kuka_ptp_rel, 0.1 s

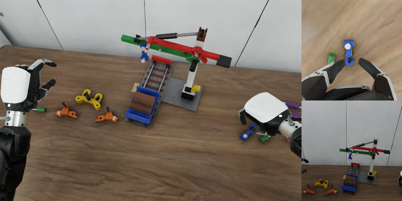R joints -46 -64 66 10 -30 -10 9, 485 -324 52, 5 -17 -98, 67 74 -10, 24, tips -9 133 178, -6 178 172, -12 129 110, -34 125 105, -51 127 109. L joints -12 27 2 -6 53 4 2, 531 296 174, 68 -45 -58, 61 -9 78, 39, tips 55 126 171, 50 186 164, 41 132 105, 62 128 97, 78 128 96. Camera 170 -50 759, 46 6 -88, 12 -99 -1

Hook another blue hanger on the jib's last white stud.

R: PTP_REL {A1 1.70, A2 -0.39, A3 -0.38, A4 -0.44, A5 -1.99, A6 0.80, A7 -3.45}
R: GRIP(29.0)
L: GRIP(44.2)
